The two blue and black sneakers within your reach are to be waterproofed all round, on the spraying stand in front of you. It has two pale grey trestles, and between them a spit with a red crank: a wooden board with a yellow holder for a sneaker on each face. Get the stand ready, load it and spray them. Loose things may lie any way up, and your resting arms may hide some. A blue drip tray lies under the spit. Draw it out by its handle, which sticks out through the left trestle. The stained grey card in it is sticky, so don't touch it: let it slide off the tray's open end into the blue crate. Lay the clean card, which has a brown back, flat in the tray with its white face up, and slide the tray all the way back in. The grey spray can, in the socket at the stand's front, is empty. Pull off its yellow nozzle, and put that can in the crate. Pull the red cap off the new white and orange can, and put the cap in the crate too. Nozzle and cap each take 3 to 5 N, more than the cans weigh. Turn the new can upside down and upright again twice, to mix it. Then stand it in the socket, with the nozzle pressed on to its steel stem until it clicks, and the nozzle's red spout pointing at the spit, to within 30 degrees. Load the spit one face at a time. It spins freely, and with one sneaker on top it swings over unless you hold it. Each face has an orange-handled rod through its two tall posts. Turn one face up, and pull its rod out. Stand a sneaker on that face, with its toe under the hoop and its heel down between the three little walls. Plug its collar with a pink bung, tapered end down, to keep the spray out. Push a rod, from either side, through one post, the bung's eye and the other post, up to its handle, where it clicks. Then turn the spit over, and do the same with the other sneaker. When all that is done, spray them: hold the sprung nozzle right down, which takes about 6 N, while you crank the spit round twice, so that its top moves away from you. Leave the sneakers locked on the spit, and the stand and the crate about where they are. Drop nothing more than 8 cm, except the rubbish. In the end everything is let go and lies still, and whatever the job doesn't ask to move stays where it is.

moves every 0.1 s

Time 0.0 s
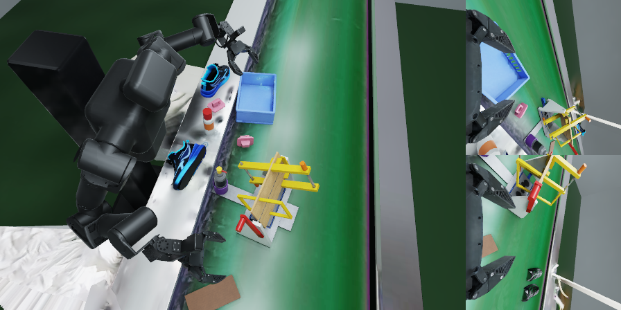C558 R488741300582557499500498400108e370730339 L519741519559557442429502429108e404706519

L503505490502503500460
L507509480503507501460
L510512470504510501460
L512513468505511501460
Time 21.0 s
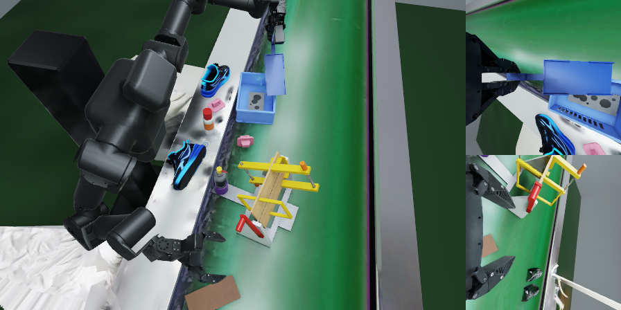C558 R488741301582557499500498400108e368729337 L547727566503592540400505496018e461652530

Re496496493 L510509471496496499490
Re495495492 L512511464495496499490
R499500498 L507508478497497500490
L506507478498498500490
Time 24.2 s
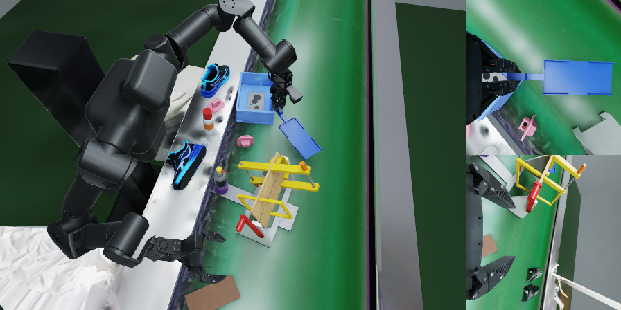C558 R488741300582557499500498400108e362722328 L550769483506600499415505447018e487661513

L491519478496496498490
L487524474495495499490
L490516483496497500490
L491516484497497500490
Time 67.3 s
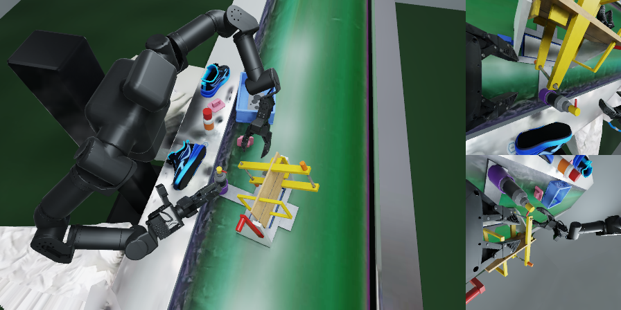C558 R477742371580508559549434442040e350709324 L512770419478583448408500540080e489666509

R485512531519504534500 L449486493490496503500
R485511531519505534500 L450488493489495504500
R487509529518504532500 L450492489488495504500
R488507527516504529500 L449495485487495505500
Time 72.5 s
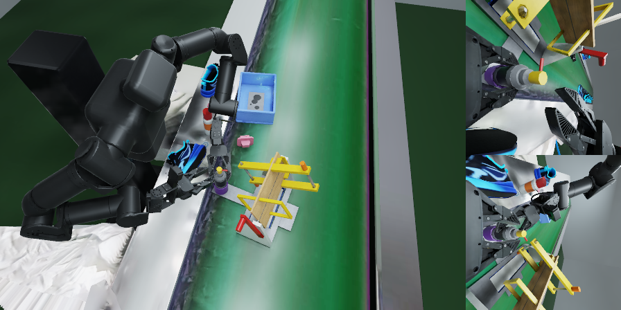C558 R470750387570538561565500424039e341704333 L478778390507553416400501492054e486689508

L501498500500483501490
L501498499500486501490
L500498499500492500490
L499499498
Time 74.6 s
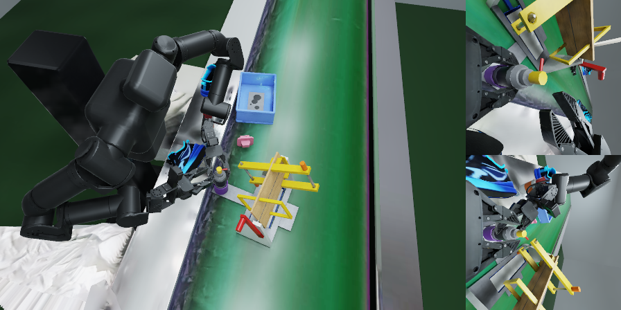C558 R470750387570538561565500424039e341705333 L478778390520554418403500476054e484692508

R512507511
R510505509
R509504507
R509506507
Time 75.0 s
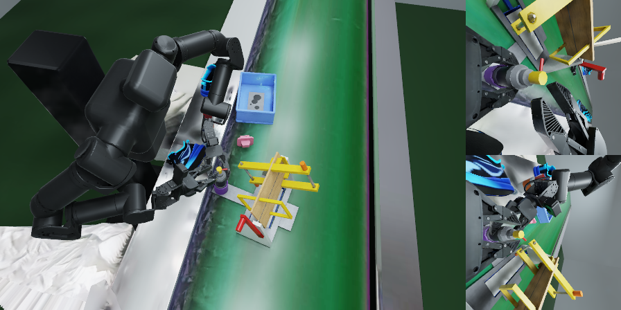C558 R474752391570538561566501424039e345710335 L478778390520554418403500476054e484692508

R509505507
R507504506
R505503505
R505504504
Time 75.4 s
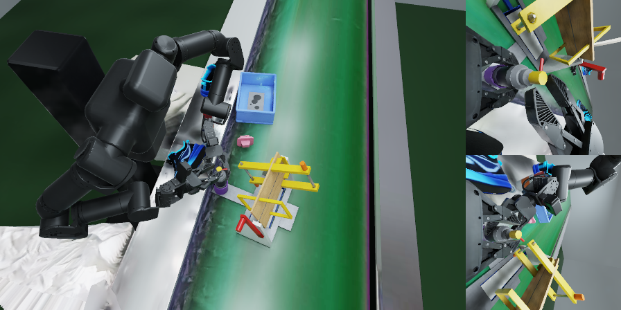C558 R477753393570538561566501424039e348713336 L478778390520554418403500476054e484692508

R505504504
R505504503
R504503503
R503502501500501499461
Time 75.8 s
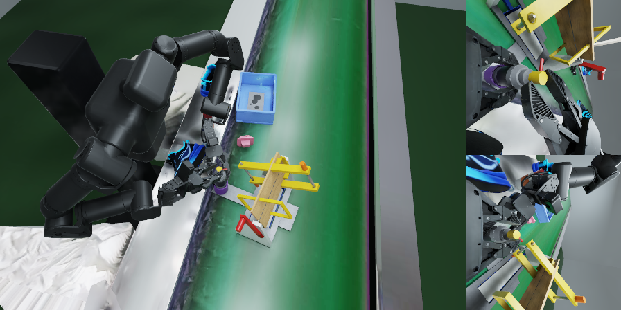C558 R478754395570537561565500424034e349715336 L478778390520554418403500476054e484692508

R501502500500501499461
R500502500500500500471
R499502499499500501479
R499502499499500501478
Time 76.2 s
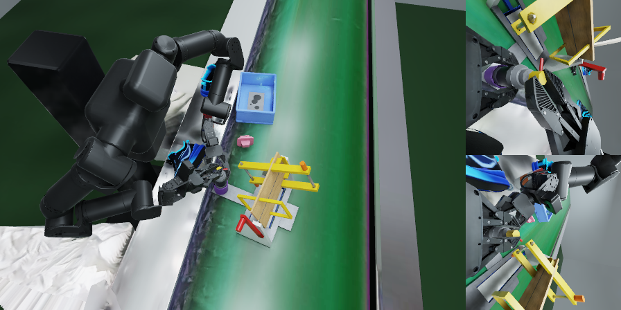C558 R479754395571537560565500424023e349715337 L478778390521554418403501476054e484692508

R499502500500500500479
R499502500
R499502500
R499502499
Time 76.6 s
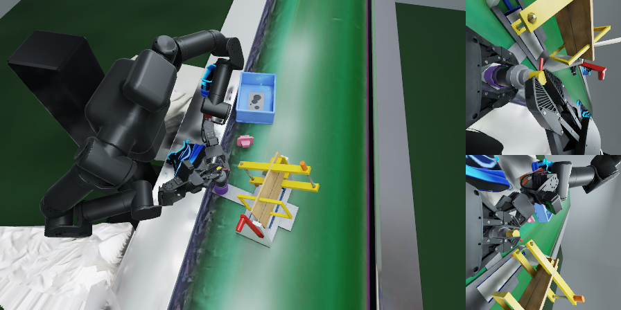C558 R479754395571537561565500424023e349715337 L478778390521554418403501476053e484692508

R499502499
R499502499
R499502500
R499502500
R499502500
R499502499
R499502499
R500502500
R500502500
R500502499
R500502499
R500502499
R500502499
R500502499
R500502499
R500502500
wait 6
R499494499
R499488499
R500483500
R501479501 L501502501
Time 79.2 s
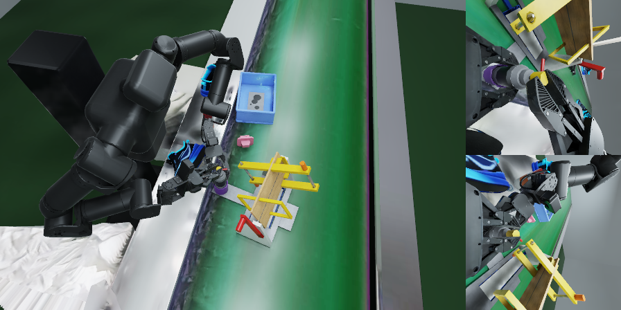C558 R478752394570539560565501424023e349715336 L478777389520553418403500476054e484692508

R500478497500494498490 L501502501
R498483491500490499490 L501502501
R500492483500486498490
R499500480500483497490
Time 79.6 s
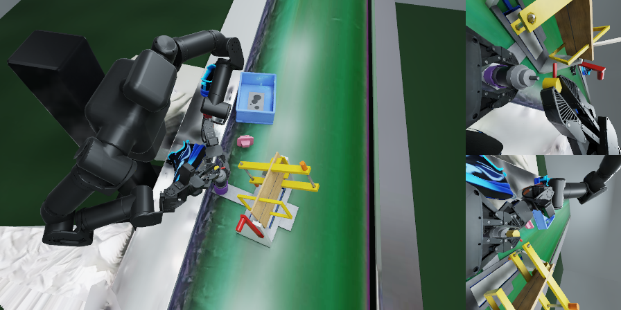C558 R476748391559537572577502436023e353716329 L478778390520553418403500476053e484692508

R500514476499483498490
R500521477499483498490
R500525479499485498490
R500526482499486499490
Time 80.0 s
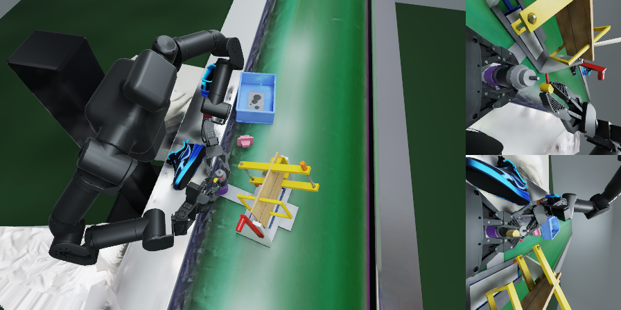C558 R475758383541538583590501456023e362718319 L478778390520553418403500476053e484692508

R500528486500487499490 L500493500
R501529487500488498490 L500486500
R500528489500489499490 L500482500
R500529490500490499490 L500483500
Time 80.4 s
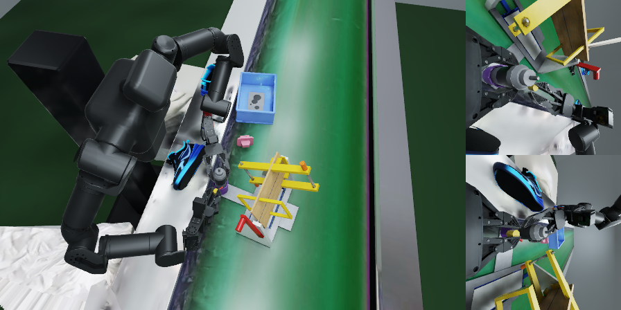C558 R473771377526538589596501471023e373722315 L478773390520554418403500476053e483689510

R500530491500491499490 L500482501
R501531491501491499490 L501481501
R501531492501492499490 L505485512503504499490
R502532493500493499490 L509490523507507499490
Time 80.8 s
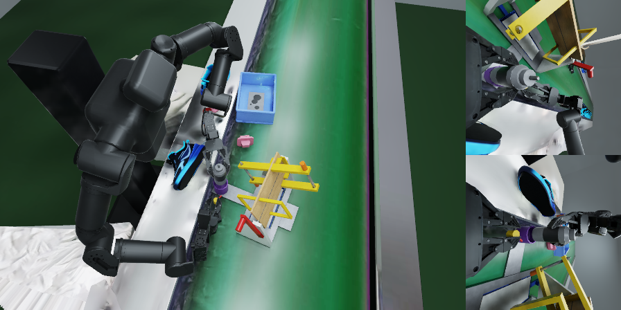C558 R472784374517538591598501482023e382726316 L478768391518555418402501479053e482685513

R502525495500494499490 L513492524507505498490
R504519498501497498490 L513492524507506498490
R503517500 L513494530509508499490
R501517502500498499490 L517493532509508498490
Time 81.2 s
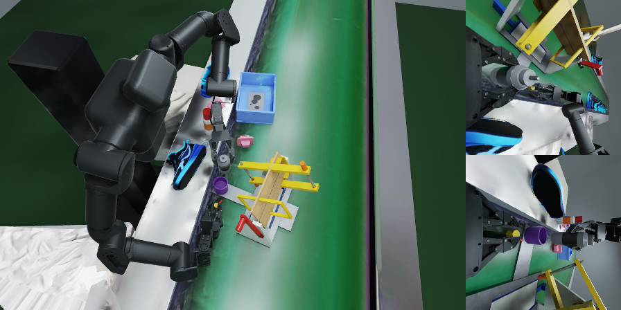C558 R472796372512538592599500487023e391730319 L483766404509566425400504491053e475675522

R502512501 L516493531508507497490
R503507501 L515494533508506497490
R502506502 L515495534507506498490
R501503502 L511495521504503499490
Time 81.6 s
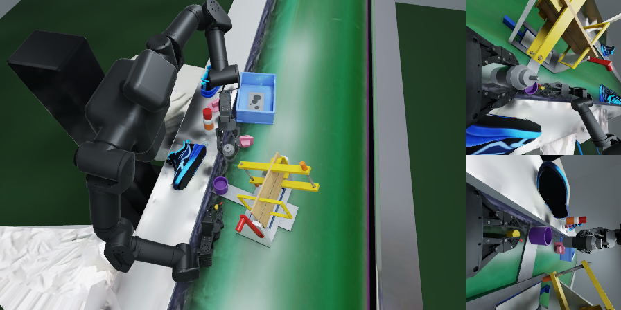C558 R473800372511538592599500488023e395731321 L488764417504573432400507502053e464671529

L512497522504502499490
L511497529506505499490
L516496535507505498490
L512497522504502498490
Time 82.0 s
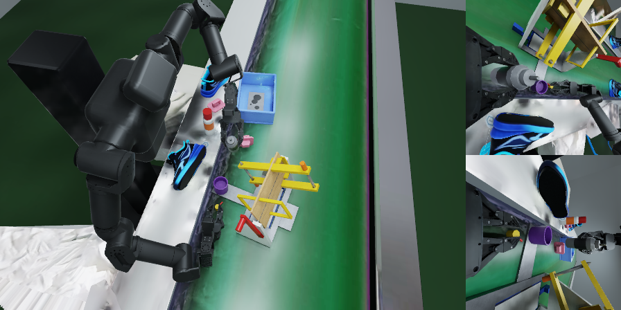C558 R473800372511538592599500488023e396731321 L492763428500578437401508509053e456671533

L513498523504502498490
L511498530505504499490
L517496536506504499490
L511497523503502499490
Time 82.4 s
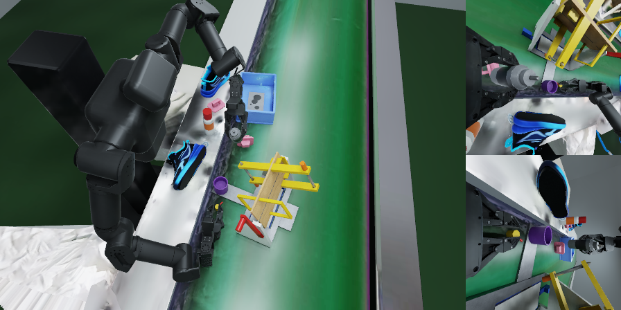C558 R473800372511538592599500488023e396731321 L496762439497582443401508515053e450671535

L512497522503502498490
L510498530505504499490
L515498536506503499490
L510498523503502499490
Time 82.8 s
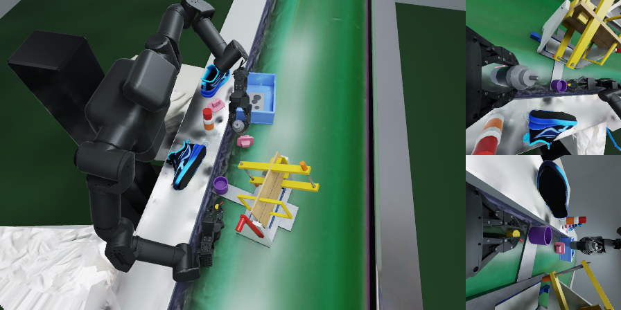C558 R473800372511538592599500488023e396731321 L500762450495586448403508521053e445671536

L510498523503502499490
L511498530505504499490
L515497537506503498490
L510498523503502499490
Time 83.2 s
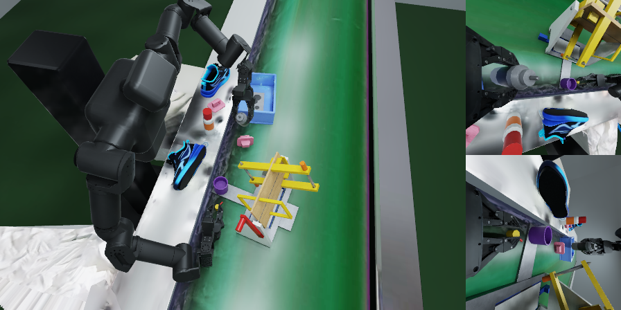C558 R473800372511538592599500488023e396731321 L504761461494589454404507527053e443671536

L510498524503502499490
L510498530504503500490
L514498537505502499490
L510498524503502499490
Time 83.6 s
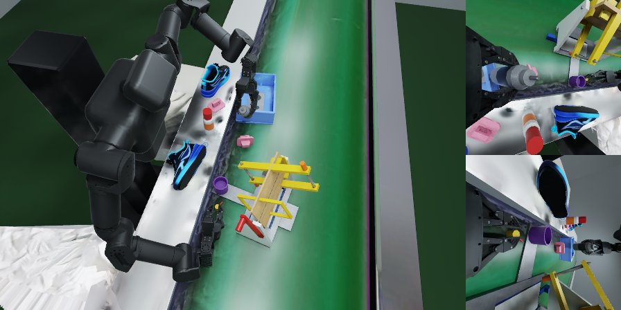C558 R473800372511538592599500488023e396731321 L508760472492591459405506532053e442671536

L510498524503502499490
L510498531504503499490
L513498537505503499490
L509498524503501499490
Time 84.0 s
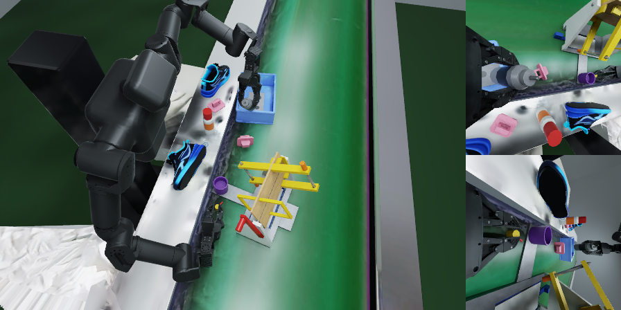C558 R473800372511538592599500488023e396731321 L512760483492593464407506536053e442671536

L510499524503501499490
L510498530504503500490
L513498537505503500490
L509498523503502499490
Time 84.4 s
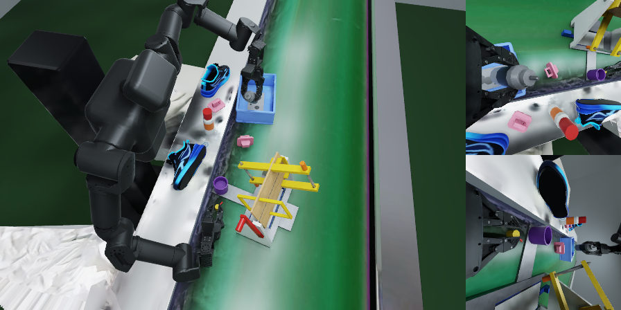C558 R473800372511538592599500488023e396731321 L516759494491595469409504540053e444671536

L509499524503501499490
L510498531503503499490
L513498538504503499490
L509498524503501500490
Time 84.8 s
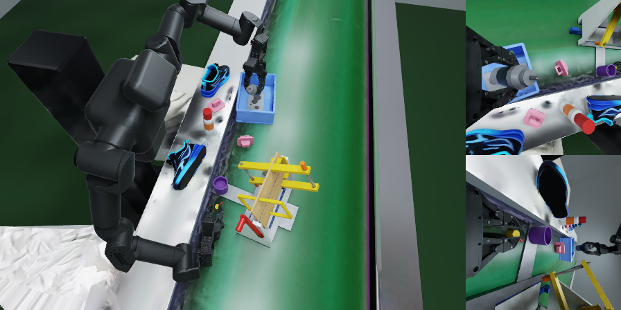C558 R473800372511538592599500488023e396731321 L519759505491596473410504544053e447670535

L509498524504501500490
L510498530504503499490
L512498537504503499490
L508499525503502500490
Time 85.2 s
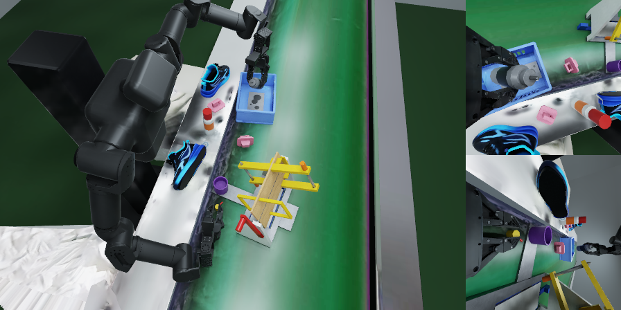C558 R473800372511538592599500488023e396731321 L523758516491597478412503548053e452669534

L507509522503501500490
L507517526503502500490
L505518527504502501490
L501522515503500501490
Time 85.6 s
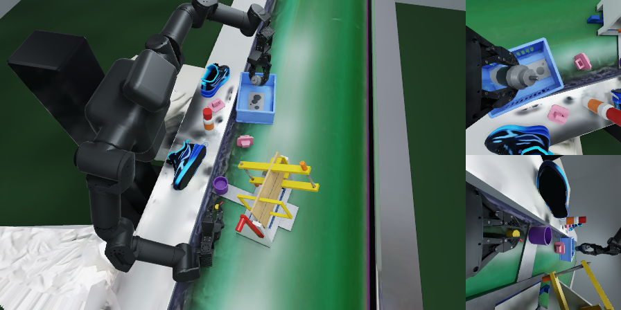C558 R473800372511538592599500488023e396731321 L527763524491598481414502550053e459669532

L500525505
L497524503
L497519503
L497514502
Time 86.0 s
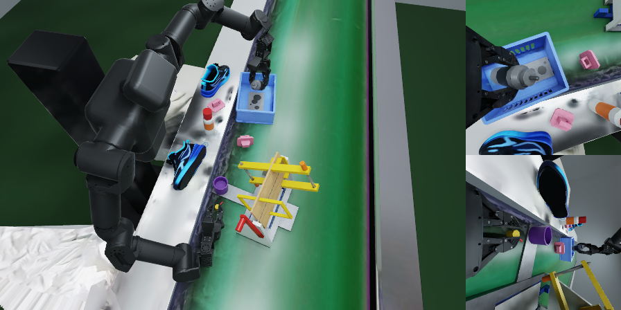C558 R473800372511538592599500488023e396731321 L527772525491598482413501550053e464669530

L498511502
L499510501
L499509501
L499507501
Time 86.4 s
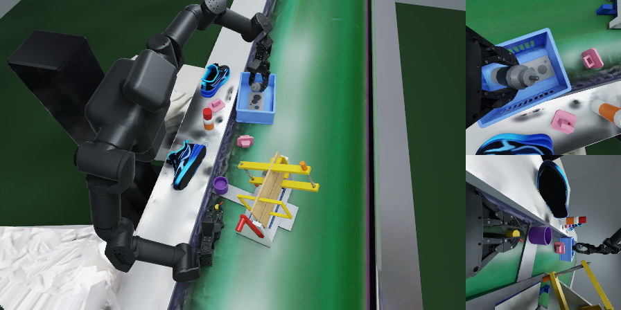C558 R473800372511538592599500488023e396731321 L527775525490598482413501550053e466670529

L499506501
L499506501
L499506501
L499506501
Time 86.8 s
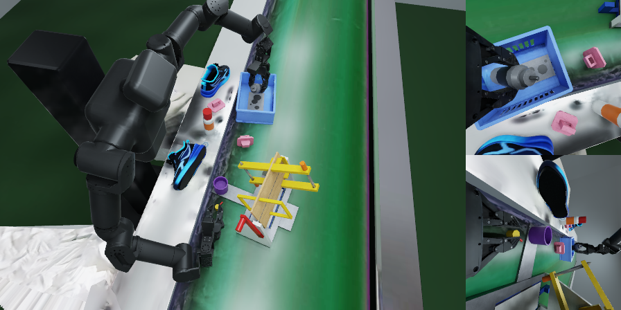C558 R473800372511538592599500488023e396731321 L527777525490598482413501550053e467670528

L499504501500500500524
L499501501500500500524
L500500502500500500521
L499501502500500500508
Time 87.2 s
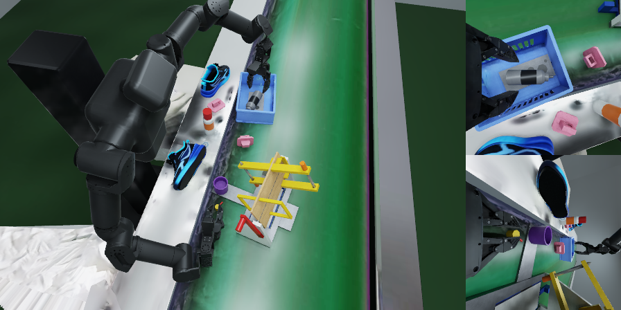C558 R473800372511538592599500488023e396731321 L527778525491598482414501550075e468671528

hold
hold
hold
hold
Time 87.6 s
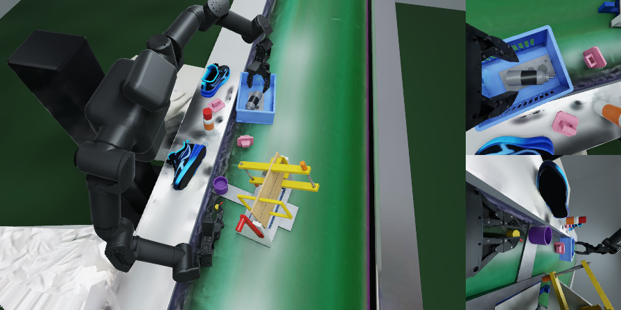C558 R473800372511538592599500488023e396731321 L526778525491598481414501550076e468671527

hold
hold
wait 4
R499500501500500500514
R499500501500500500514
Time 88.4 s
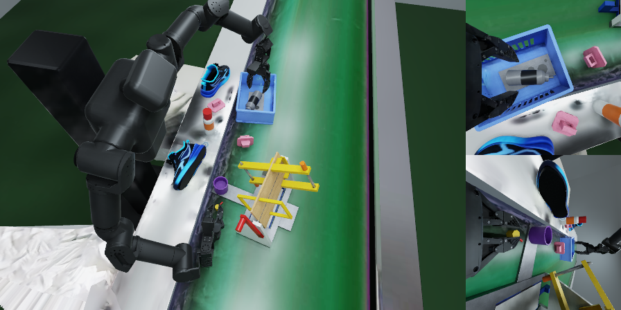C558 R473800372512538592599500488027e396731321 L526778525491598482414501550076e468671527

R499499501500500500512
R500497501501500499506
R501497501
R501497501
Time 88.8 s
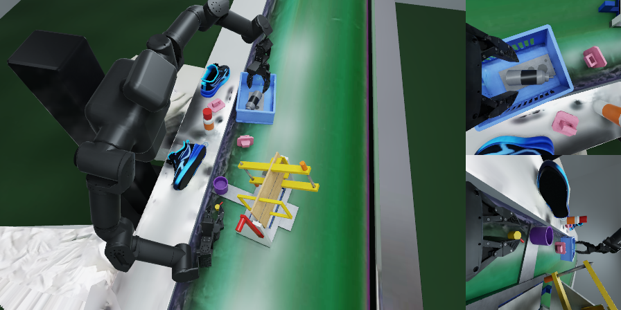C558 R472801372512538592599501487036e395731321 L526778525491598482414501550076e468671527

R502496502
R501496502
R500491491
R499487480
R497477481500499499500
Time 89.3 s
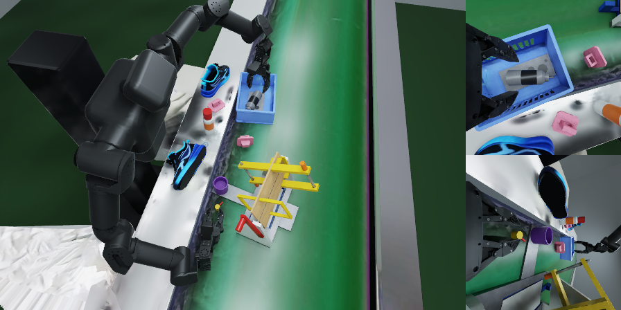C558 R472798367512538592599501487036e394730319 L526778525491598482414501550076e468671527

R495468491500498499500
R494465517501496498540
R494467538501496498540
R494472543501496498535
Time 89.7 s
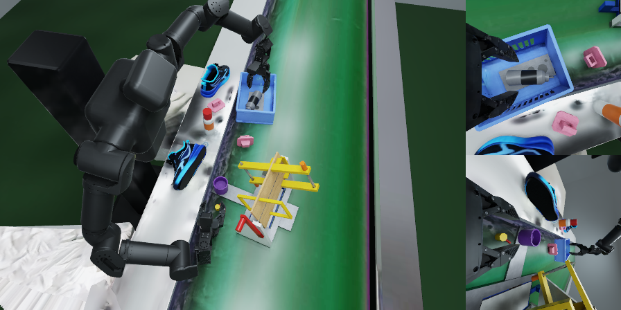C558 R471786374509538592599501490068e387727316 L526778525491598482414501550076e468671527

R494476538501496499517
R495478535501497499507
R496479536501497498500
R495481537501497498500
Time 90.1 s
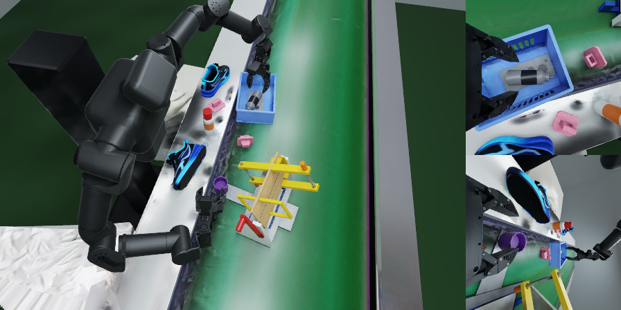C558 R470779388506538592600501493080e384727318 L526778525491598482414501550076e468671527

R495481537502497499500
R495483537502497499500
R496484538502497499500
R496484538502497499500
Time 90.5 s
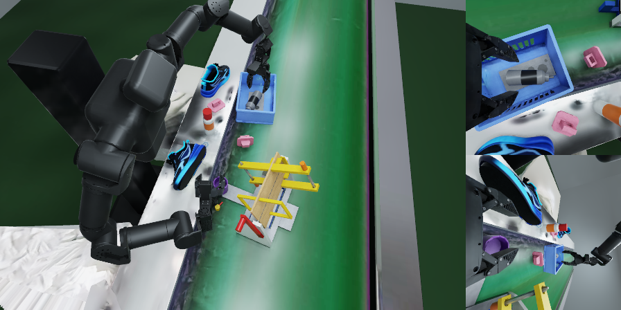C558 R468775402503537593600502496080e384729322 L526778525491598482414501550076e468671527

R497485538501497498500
R497486538501497498500
R498488525502497498500
R498490525502497498500
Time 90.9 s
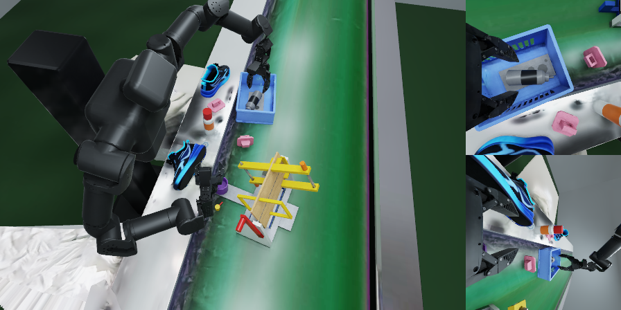C558 R467772414500537593600501499080e385732327 L526778525491598482414501550076e468671527

R498492532e504508518
R496489538502497499500e504508520
R496490538502497499500
R497493538502497499500
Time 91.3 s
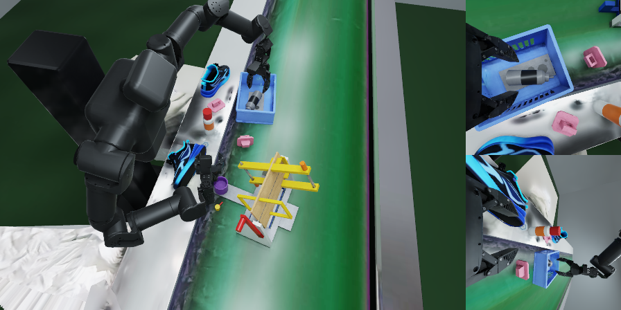C558 R467771425498537593600501502080e387734332 L526778525491598482414501550076e468671527

R496493539502497499500
R497496538502497499500
R497497539502497499500
R497498539501497499500e517504510
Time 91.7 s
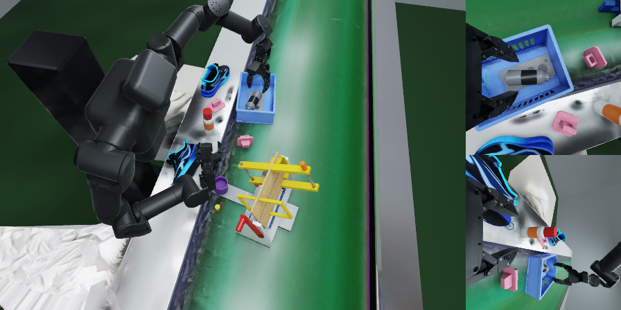C558 R466771442495536593600501505080e391737341 L526778525491598482414501550076e468671527

R496498536501497499500e518503506
R496499529501497499500
R497498524502498499500
R498498520
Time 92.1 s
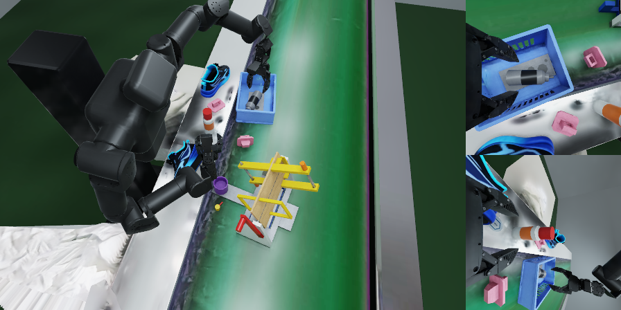C558 R465773453493535593600501507080e397738344 L526778525491598482414501550076e468671527

R499498516501498499500e515500498
R499497513e516500493
R499498509
R498497508
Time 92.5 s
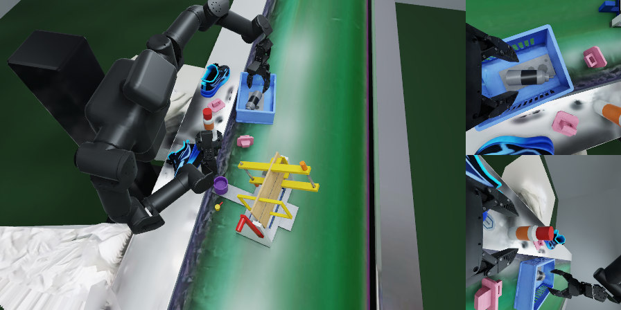C558 R464773458492535593600501508080e401738343 L526778525491598482414501550076e468671527

R499497508
R499497508e512499495
R499497509501499499500e514499493
R498498506
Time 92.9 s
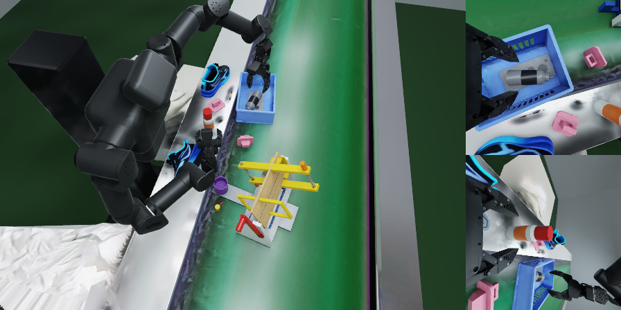C558 R464774460492535593600501509080e404738343 L526778525491598482414501550076e468671527

R499496504
R499495502
R500495501
R500495502
R500495502
R500495501
R500496501
R500495501
R500495501
R500495502
R500495502
R499495502
R499494501
R499494501
R499495501
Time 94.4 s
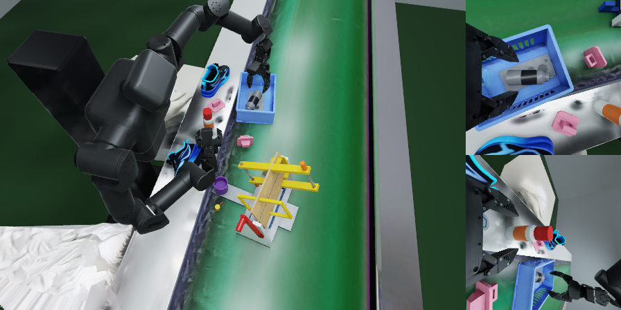C558 R464774461491535593600500509080e404738343 L526778525491598482414501550076e468671527

R499496501
R499496501
R499495501
R499495501
R500496501
R500497501
R499497501
R499497501
R500496501
R500496501
R498499513502498500500
R496502524502498499500
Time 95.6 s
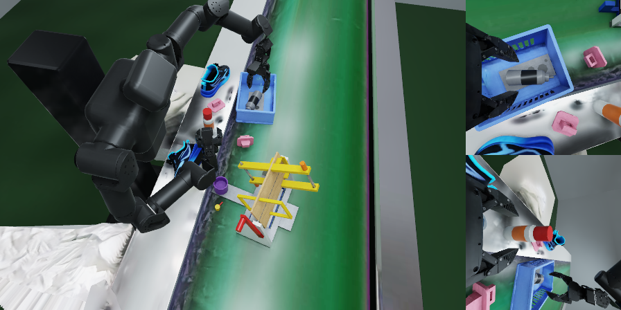C558 R464774464491535593600500510080e406738344 L526778525491598482414501550076e468671527

R497500520
R497501517e513499503
R498502517501499500500e516499502
R496502516
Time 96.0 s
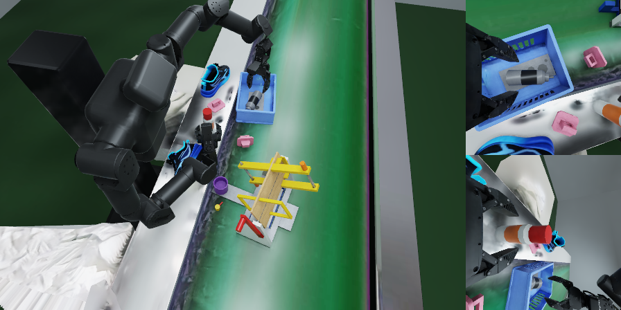C558 R463776471490534593599500511080e410738347 L526778525491598482414501550076e468671527

R498500514
R499498510
R499498508e512498498
R499499507e514498497
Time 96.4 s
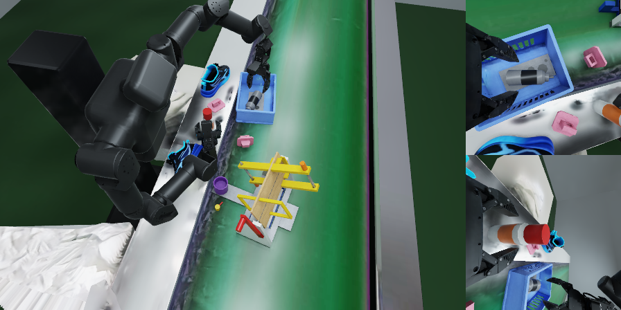C558 R462777475490533594599500511080e412738349 L526778525491598482414501550076e468671527

R498501506
R498500507
R499498508
R499499508e511498500
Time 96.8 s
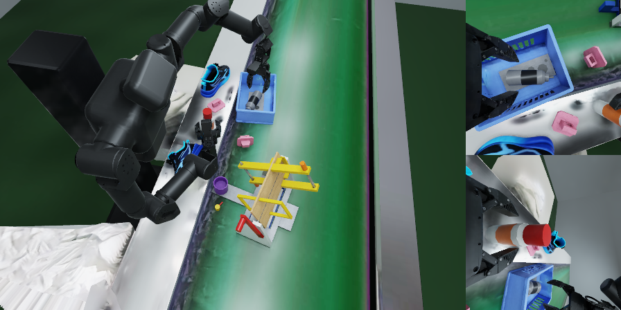C558 R462778477490534594599501511080e415738350 L526778525491598482414501550076e468671527

R500498505e512498497
R499498501500498499460
R500498500501499499460
R499498501501499499460
